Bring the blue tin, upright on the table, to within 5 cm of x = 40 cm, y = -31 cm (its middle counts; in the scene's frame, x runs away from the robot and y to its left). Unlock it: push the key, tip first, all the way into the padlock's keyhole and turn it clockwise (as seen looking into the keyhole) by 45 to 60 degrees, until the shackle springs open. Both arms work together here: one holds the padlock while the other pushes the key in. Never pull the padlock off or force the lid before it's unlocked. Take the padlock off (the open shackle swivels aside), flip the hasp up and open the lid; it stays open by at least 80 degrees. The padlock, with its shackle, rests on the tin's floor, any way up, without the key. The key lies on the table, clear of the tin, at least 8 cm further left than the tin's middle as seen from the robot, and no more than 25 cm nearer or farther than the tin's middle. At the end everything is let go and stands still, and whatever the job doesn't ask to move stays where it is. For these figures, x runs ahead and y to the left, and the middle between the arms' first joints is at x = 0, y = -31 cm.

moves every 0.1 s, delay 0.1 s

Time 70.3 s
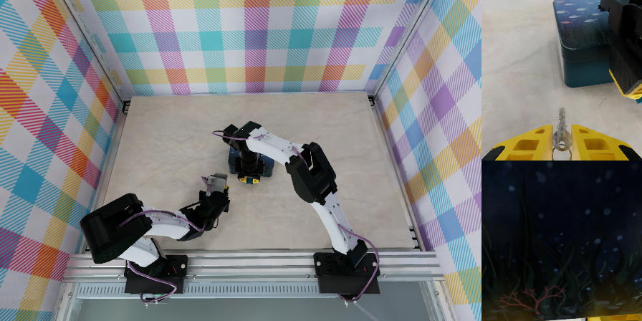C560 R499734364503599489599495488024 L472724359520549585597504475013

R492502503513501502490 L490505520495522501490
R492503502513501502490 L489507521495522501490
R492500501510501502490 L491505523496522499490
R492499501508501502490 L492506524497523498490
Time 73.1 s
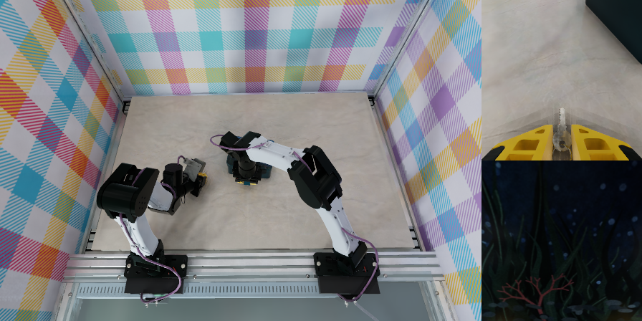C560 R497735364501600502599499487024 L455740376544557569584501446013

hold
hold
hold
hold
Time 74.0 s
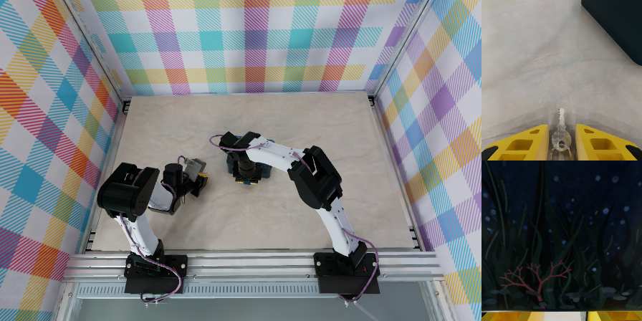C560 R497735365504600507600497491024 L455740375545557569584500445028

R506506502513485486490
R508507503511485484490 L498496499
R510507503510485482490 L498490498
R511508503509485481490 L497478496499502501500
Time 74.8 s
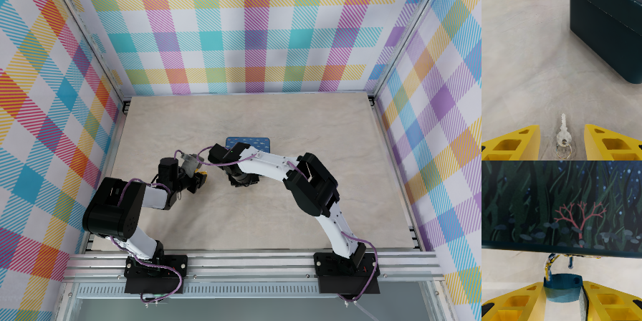C560 R498732365521593530596474514024 L454727377548558566580502440032

R512514505512486477490 L505463490493527505500
R512514505513486477490 L506474484492524504500
R513515505513486477490 L507481481493520502500
R514518505512484478490 L507490481495513501500
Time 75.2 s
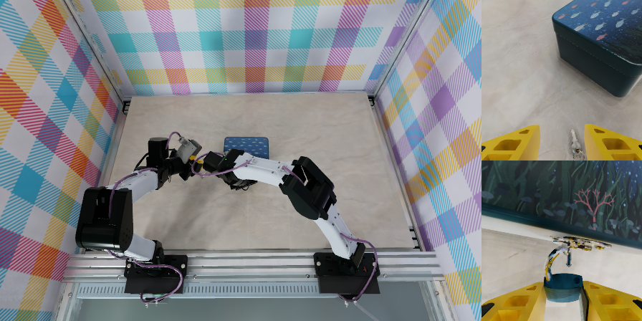C560 R499731366528587542590461521024 L453718378557563553567502426032

R513518506511483479490 L505492485497508500500
R512515507510482480490 L504490491500505499500
R509510508510482481490 L504487496503504498500
R507505508509483480490 L503485500504503498500
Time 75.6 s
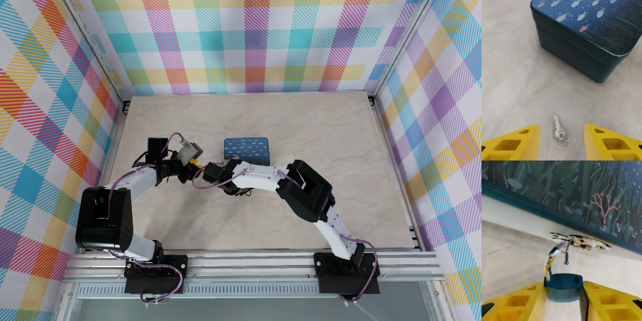C560 R502734366534577553577445531024 L454719374560567544562497421032

R505501507509484480490 L503484501505502498500
R505499506509486478490 L502486502504501499500
R508501505508488476490 L501489502503501499500
R509502504510489474490 L501495501
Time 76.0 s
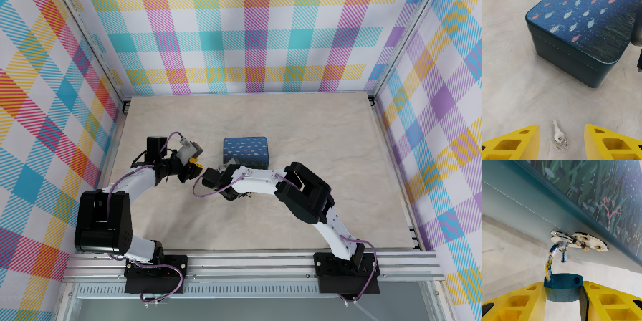C560 R502731367536569563565433537024 L455715374561565545560499420032

R510504503511490472490
R510505502512491471490 L500502499
R510504502513491472490 L499502499
R509501503514491473490
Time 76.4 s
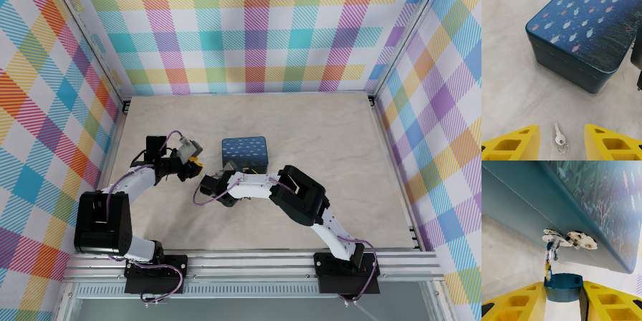C560 R503731368542556572549420534024 L455715374562564545560499420032

R509501503514490473490
R508503503513490472490
R509505502512489472490
R507507502509491475490
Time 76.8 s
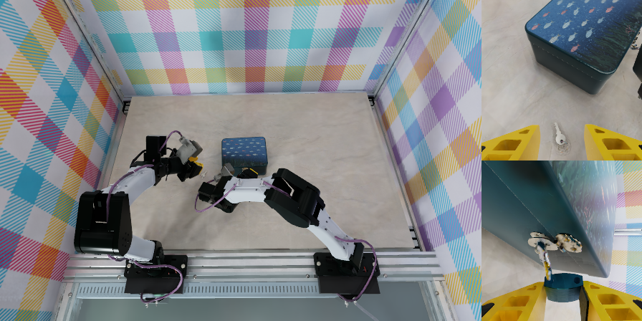C560 R503728369543542580537411528024 L455715374562564545560499420032

R503508502507493479490
R497509503505495484490
R492510503504496487490
R489509502503497489490
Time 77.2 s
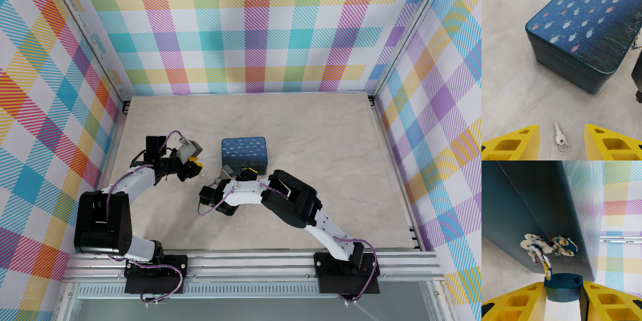C560 R503727370543533584526406524024 L455715374562564545560499420032

R491509500502497489490
R493510499501498489490
R496511498501498489490
R496511498501498490490
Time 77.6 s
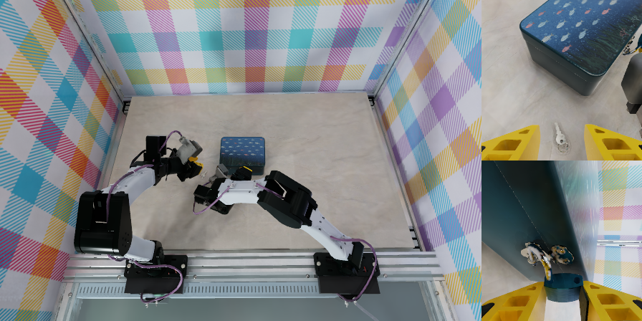C560 R498726372543533584525406524024 L455715374562564545560499420032

R497512497501498490490
R497513497502498490490
R499514497502498490490
R502514497502499490490
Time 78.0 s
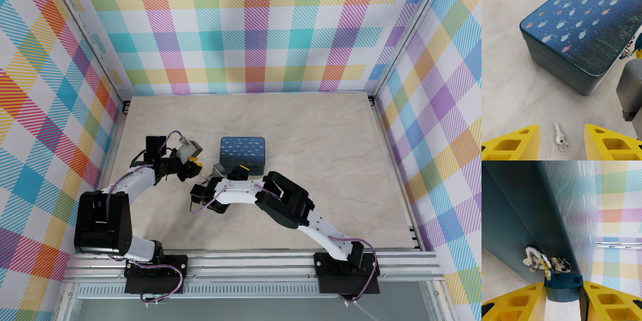C560 R495726372543533584524406524024 L455715374562564545560499420032

R504514497502499490490
R503513498502499491490
R504513497502498491490
R503514498502498491490
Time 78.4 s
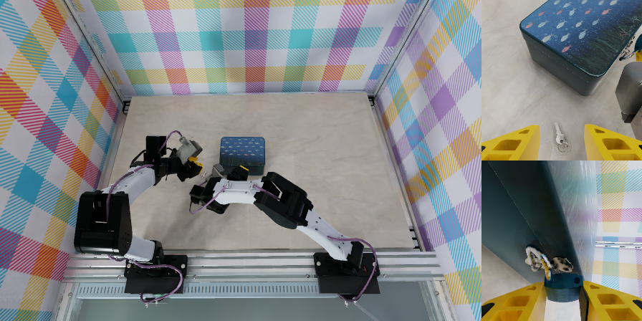C560 R496726372543532584523406524024 L455715374562564545560499420032

R503513498501498492490
R503509498501499494490
R502503499501500497490
hold
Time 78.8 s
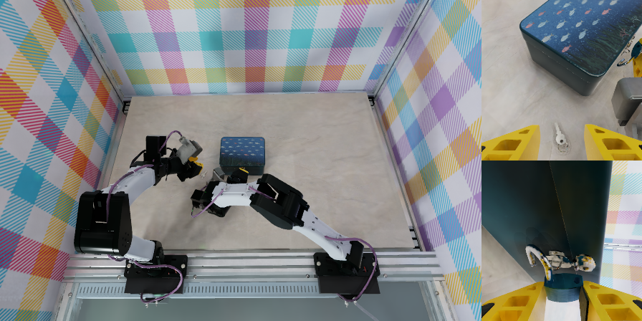C560 R496729371544528585516404523024 L455715374562564545560499420032

hold
hold
hold
hold
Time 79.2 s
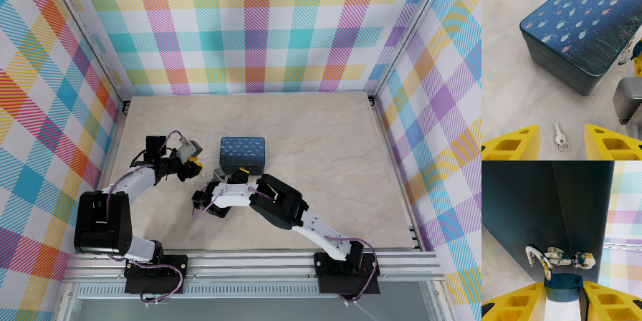C560 R497729371545527585515404522024 L455715374562564545560499420032

hold
hold
hold
hold
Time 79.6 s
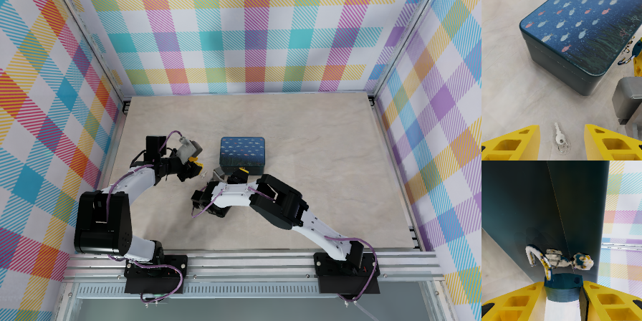C560 R496729371544527585516404522024 L455715374562565545560499420032

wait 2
R500495493499498502490 L501501502500501501500
R500489487498497504490 L502501503500503501500
R503481478497494510490 L504503507499506503505
R504470474496492517490 L506504512499509504505
R507466480496490524490 L508502518499513505507
R506471489496489528490 L509499521500516506505
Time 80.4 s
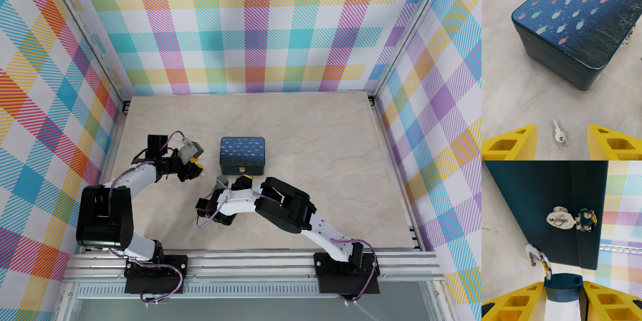C560 R501725362537532587518406527024 L455718376562568539555499416038

R509484495494488529490 L511500520500518506507
R507492499494486529490 L512503516498519506505
R505492500494485529490 L512506513497519507507
R504488503495485531490 L512506512497519507505
